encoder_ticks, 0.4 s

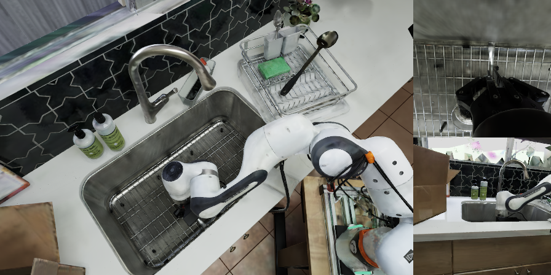R joints 128 -61 -132 -94 -44 122 56, 615 -99 51, -16 15 -98, 70 72 -1, 16. Camera 549 121 1151, 3 -46 -89, -100 -8 1
3509,1355,551,982,1551,3435,2684,16

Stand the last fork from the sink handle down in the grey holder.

3521,1342,538,989,1535,3463,2698,16
